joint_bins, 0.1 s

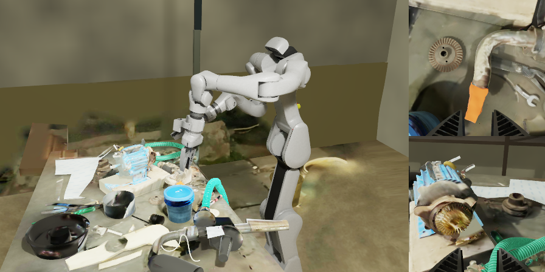R joints -96 -22 -9 -156 43 -59 -45, 476 -158 199, 88 4 -48, 4 -100 0, 36. L joints -20 48 90 -103 -98 79 13, 519 153 164, 18 -10 -98, -79 -61 -9, 29. Camera 959 1629 870, -32 -88 -34, -94 34 0

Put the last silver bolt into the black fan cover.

128 128 128 128 128 128 128 77 128 129 144 125 116 115 140 64
